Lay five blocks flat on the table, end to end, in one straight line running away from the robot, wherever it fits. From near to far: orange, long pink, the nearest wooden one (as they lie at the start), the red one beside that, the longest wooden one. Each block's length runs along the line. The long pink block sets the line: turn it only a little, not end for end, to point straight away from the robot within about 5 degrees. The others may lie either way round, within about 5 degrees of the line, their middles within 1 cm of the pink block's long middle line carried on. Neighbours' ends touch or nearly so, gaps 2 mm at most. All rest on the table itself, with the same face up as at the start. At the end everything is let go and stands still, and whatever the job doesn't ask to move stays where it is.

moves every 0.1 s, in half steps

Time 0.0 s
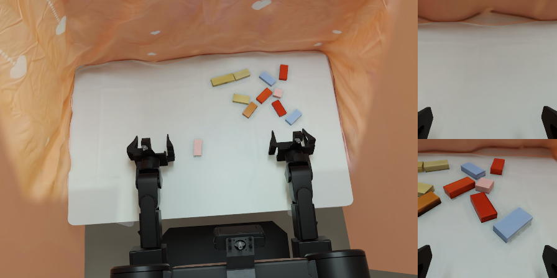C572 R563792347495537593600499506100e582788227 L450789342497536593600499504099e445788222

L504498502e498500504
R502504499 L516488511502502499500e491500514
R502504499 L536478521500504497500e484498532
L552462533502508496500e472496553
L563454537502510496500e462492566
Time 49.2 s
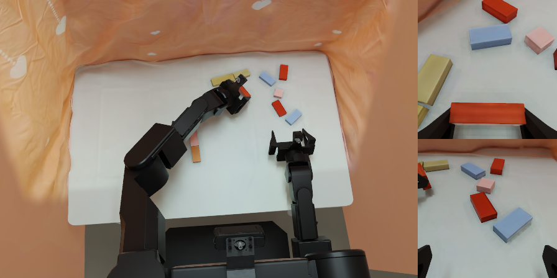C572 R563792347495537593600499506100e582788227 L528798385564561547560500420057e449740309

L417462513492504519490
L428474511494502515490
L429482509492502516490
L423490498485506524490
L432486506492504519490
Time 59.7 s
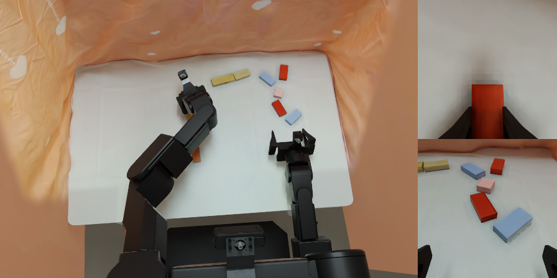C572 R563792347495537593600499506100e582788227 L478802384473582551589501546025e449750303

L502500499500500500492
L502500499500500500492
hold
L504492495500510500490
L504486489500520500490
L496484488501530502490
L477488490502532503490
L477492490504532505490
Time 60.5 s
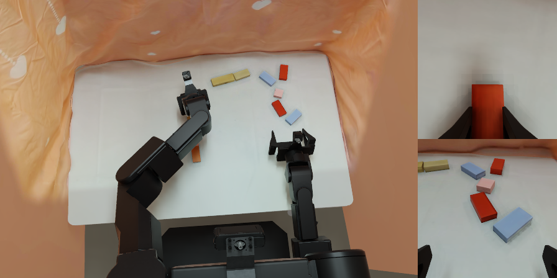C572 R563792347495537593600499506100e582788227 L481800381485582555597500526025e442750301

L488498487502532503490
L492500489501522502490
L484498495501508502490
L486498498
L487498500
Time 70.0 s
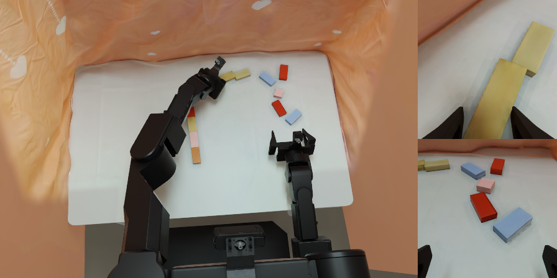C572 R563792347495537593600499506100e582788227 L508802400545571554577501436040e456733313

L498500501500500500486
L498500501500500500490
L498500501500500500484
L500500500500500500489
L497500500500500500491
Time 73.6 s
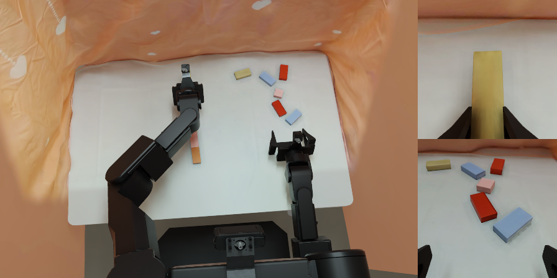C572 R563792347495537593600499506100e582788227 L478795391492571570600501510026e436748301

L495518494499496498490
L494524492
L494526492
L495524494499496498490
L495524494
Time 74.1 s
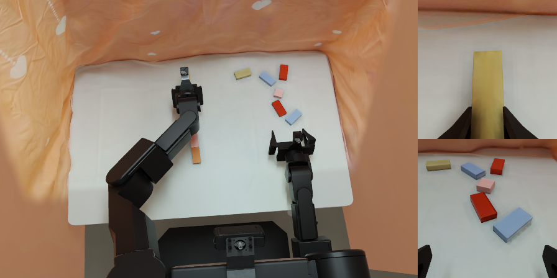C572 R563792347495537593600499506100e582788227 L477798390491570571599501511026e436750300

L500526493
L502520493
L504514495
L506508498
L506508498
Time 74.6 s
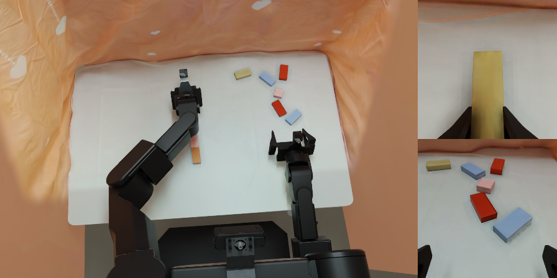C572 R563792347495537593600499506100e582788227 L477800389491570570599501512026e436751299

L506508498
L505506496
L500506497
L499504498
hold
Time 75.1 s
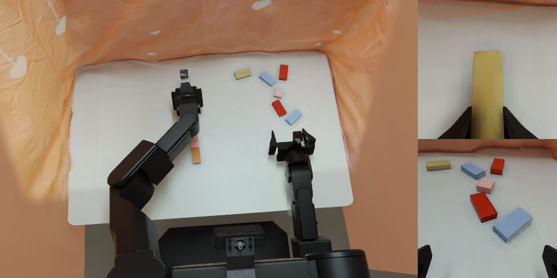C572 R563792347495537593600499506100e582788227 L477801389491571570599501512026e437751299

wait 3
L502500493
L504500485
L507500480
L507496480
L503494488
L496494488
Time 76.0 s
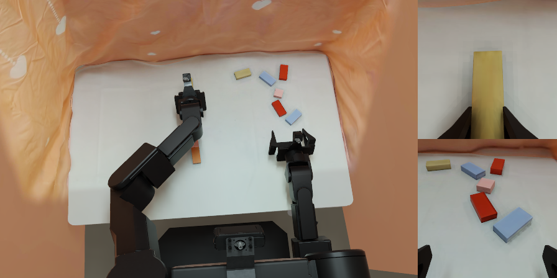C572 R563792347495537593600499506100e582788227 L480801385493572569599498513026e437753297

L489496486
L489498486
L487500490502500506490
L486502491502500506490
L488500494
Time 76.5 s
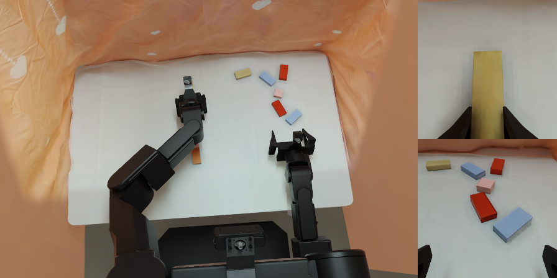C572 R563792347495537593600499506100e582788227 L481801383492572569599499513026e436754297

L486500495
L484498499
L484498499
L484498499
L484498499
L489498498
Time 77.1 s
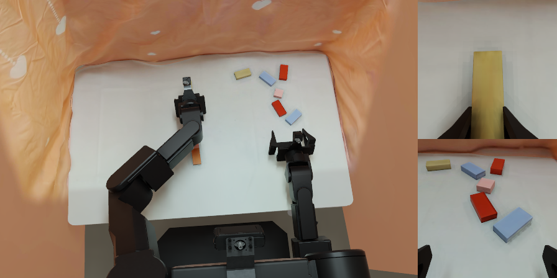C572 R563792347495537593600499506100e582788227 L479801383491571570599500513026e435754296

L496498498
hold
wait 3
L499500498
L499500496
L499500496
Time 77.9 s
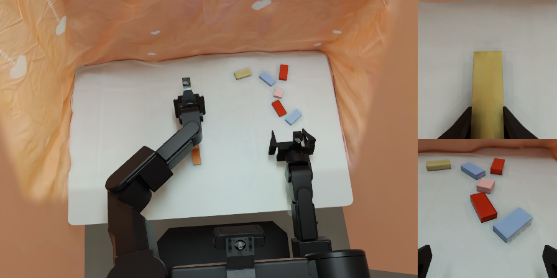C572 R563792347495537593600499506100e582788227 L479801382491571570599500513026e435754296

L501502494
L502500496500500500529
L502500496500500500529
L501492502500500500521
L499484506
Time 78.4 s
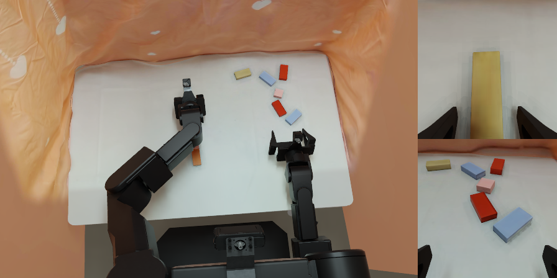C572 R563792347495537593600499506100e582788227 L479801381491572569599501513054e434753296

L498468511
L498452517
L484428519504494499500
L472418513504488499500
L458434497506488501500
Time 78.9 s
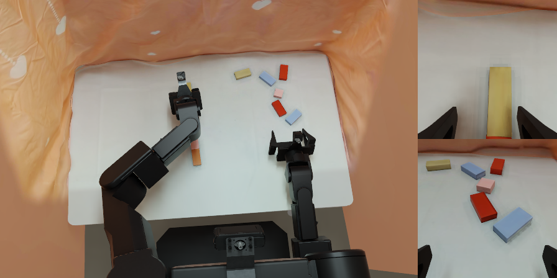C572 R563792347495537593600499506100e582788227 L474790382486572568598501519054e431749298

L450450483506488501500
L446466475502486499500
L451474474502488499500
L461478474503490500500
L465484476502492499500
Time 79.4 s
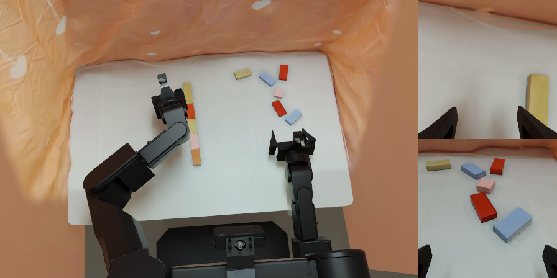C572 R563792347495537593600499506100e582788227 L461783376477571567595501532054e422746295

L473492478502494499500
L485496486
L488494491
L487494492499498498500
L481494492
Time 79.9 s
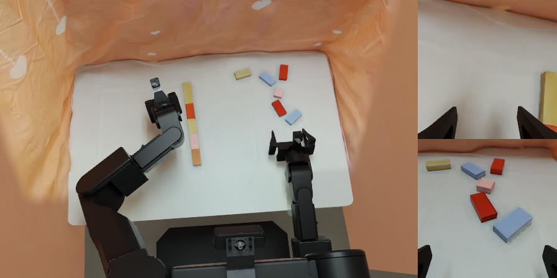C572 R563792347495537593600499506100e582788227 L456782372475571566594501534054e417746293

L485494494500496500500
L490494493e494510489
L491494494e496512488
L490502490499496496500
L489496496
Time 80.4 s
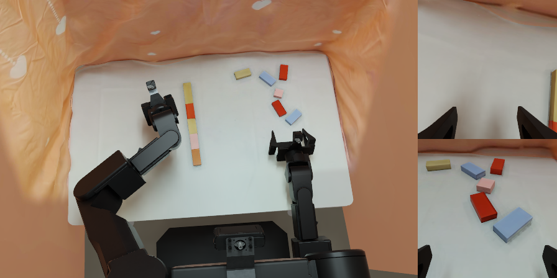C572 R563792347495537593600499506100e582788227 L453782370474571565593502536054e416747290

L494492502
L497494502
L498496501
L498496501
L497496502
L497496502
L498498501
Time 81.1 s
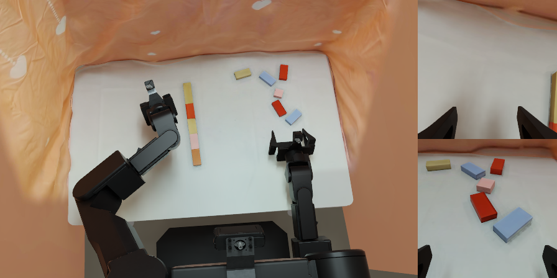C572 R563792347495537593600499506100e582788227 L453781370474571566593501537054e415747290

hold
hold
hold
hold
hold
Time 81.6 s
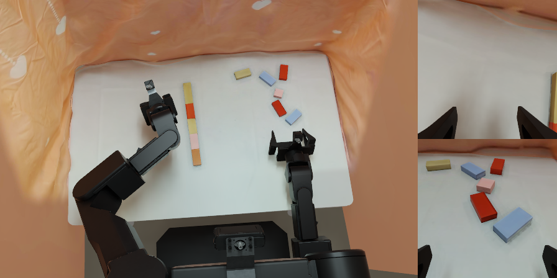C572 R563792347495537593600499506100e582788227 L452781370474571566593501537054e415747290

hold
hold
hold
hold
hold
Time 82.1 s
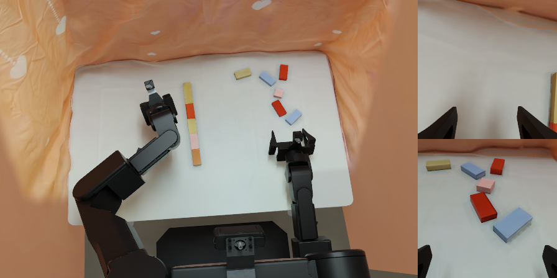C572 R563792347495537593600499506100e582788227 L452781370474571566593501537054e415747290

done
